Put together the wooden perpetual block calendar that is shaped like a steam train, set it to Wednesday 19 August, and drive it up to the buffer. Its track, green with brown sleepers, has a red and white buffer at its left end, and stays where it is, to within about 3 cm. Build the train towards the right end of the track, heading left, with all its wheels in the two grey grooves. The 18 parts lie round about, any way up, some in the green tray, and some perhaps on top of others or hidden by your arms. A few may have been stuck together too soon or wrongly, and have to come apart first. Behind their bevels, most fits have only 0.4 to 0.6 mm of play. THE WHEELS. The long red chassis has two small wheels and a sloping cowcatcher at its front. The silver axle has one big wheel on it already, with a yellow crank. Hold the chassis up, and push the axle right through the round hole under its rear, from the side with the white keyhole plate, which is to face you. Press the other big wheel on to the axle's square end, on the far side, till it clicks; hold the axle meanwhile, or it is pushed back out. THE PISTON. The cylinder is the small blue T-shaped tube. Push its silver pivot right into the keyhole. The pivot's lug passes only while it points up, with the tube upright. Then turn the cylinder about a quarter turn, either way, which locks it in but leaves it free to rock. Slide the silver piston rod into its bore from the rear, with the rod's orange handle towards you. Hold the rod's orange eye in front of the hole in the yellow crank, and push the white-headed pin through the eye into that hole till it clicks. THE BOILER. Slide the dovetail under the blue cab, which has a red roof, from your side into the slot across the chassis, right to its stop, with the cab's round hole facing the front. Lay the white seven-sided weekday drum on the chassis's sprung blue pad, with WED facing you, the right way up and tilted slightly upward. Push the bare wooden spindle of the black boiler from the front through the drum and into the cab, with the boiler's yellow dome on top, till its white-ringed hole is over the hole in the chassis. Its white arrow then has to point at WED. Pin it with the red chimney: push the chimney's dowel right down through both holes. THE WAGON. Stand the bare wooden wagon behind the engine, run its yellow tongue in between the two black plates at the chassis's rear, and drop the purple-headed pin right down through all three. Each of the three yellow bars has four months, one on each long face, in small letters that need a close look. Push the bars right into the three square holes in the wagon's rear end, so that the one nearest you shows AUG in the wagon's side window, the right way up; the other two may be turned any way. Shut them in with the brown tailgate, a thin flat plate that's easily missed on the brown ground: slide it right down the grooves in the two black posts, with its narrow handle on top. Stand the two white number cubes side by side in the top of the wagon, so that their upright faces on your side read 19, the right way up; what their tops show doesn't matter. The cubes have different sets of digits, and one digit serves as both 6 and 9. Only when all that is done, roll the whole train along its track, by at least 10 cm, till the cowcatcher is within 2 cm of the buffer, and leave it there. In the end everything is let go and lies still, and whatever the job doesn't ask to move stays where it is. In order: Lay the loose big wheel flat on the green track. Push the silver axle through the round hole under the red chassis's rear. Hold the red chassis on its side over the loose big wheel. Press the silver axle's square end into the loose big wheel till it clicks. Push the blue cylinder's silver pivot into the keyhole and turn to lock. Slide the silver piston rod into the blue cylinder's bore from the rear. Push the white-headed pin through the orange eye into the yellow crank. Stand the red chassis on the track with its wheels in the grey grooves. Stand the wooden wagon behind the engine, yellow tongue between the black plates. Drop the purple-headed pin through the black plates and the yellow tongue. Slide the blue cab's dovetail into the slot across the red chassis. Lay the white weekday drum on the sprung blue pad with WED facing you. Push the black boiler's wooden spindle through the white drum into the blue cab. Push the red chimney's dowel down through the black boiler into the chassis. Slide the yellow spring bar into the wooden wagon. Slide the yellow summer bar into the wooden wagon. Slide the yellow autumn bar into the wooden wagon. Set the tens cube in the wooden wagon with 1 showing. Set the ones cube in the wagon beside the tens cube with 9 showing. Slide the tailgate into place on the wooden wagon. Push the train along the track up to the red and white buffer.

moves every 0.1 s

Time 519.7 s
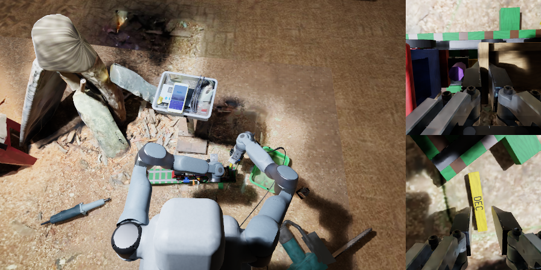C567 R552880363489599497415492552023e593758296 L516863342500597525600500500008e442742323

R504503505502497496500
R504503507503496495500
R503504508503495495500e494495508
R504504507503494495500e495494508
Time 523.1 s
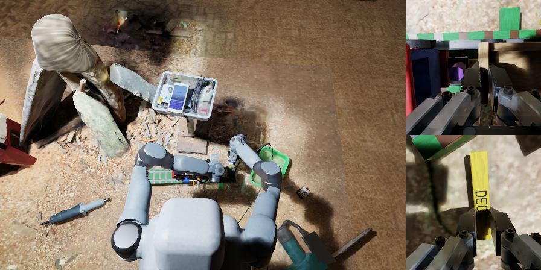C567 R554894368500600501410500543015e579761302 L516863342500597525600500500008e442742323

R501502497499500500487
R501502497499500500487
R501502497
R501502497
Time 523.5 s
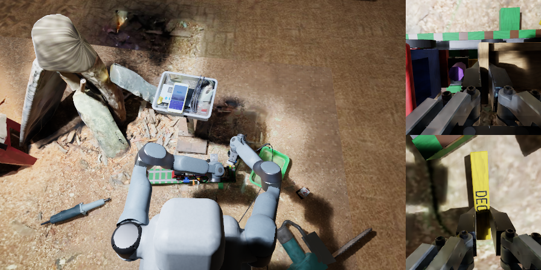C567 R554894368500600501409500542015e580761302 L516863342500597525600500500008e442742323

R501502497
R501502497
R501502497
R501502497
R501502497
R501502498
R501488497
R501474497
R499464503
R493461506
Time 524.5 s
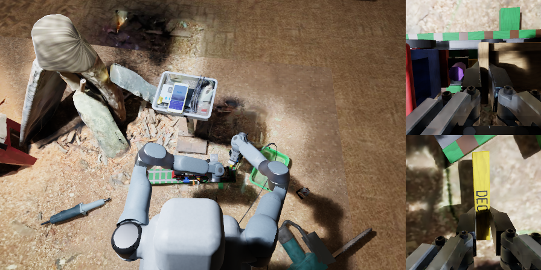C567 R555885366501600499410501543015e587756301 L516863342500597525600500500008e442742323

R500466502501501501490
R508469499501503501490
R517477494501505500490
R521483492501506500490
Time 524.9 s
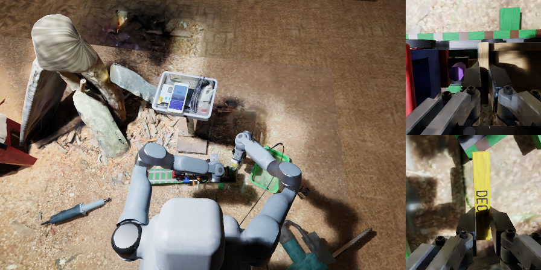C567 R560875363501600500412501548015e597751298 L516863342500597525600500500008e442742323

R524486487501508501490
R527485486501509500490
R525486485500509500490
R522488483500510501490
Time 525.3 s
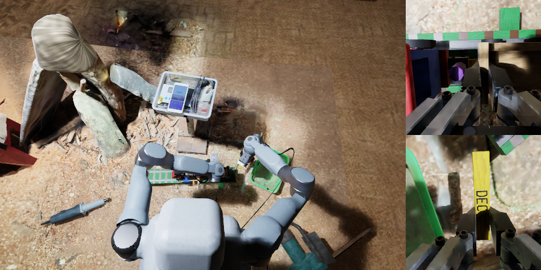C567 R570871357501600500418501558015e606747291 L516863342500597525600500500008e442742323

R524489481501512501490
R524490480501512500490
R519492476500515500490
R516493473500517501490
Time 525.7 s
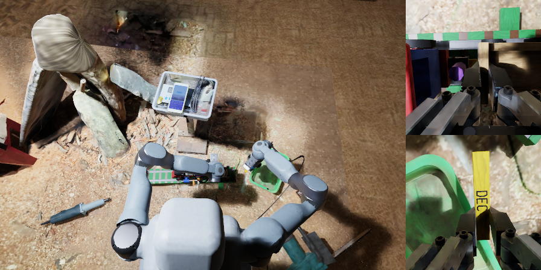C567 R581867347501600500434500575015e616744281 L516863342500597525600500500008e442742323

R510495482500510500490
R506498483501511500490
R502499479501516501490
R506502470500519500490
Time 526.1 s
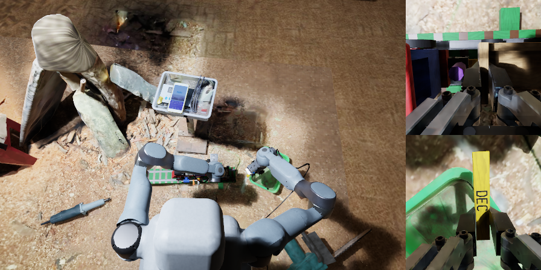C567 R585867338501600500451501587015e621742273 L516863342500597525600500500008e442742323

R502503472500519500490
R497503473500518501490
R499504472501518501490
R497505472501518500490
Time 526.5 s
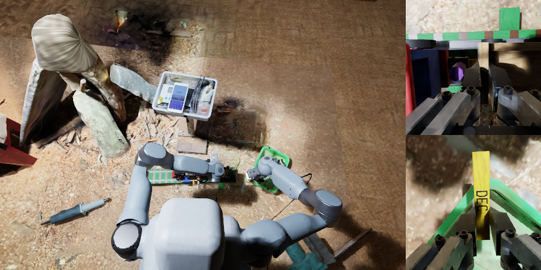C567 R586870326501600500477500597015e624741265 L516863342500597525600500500008e442742323

R494507471500519500490
R486509473500519501490
R484512474500518501490
R478514477500516501490e497517487
